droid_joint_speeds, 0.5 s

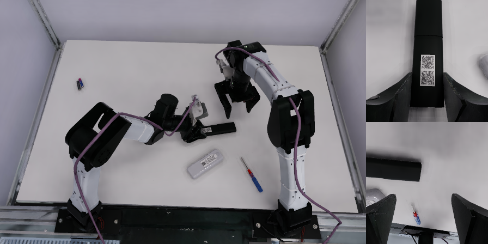R joints 20 128 115 -78 -2 -1, 371 -170 81, -2 3 -100, 35 -94 -4, 76. L joints -37 116 53 33 38 15, 320 -51 24, 19 -90 -39, -97 -23 6, 40. Camera -163 6 945, 49 1 -87, 2 -100 0

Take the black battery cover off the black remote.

[0.01, -0.05, -0.26, 0.21, 0.00, 0.19, 0.18, -0.01, 0.09, -0.01, 0.10, -0.01, 0.00, 0.73]
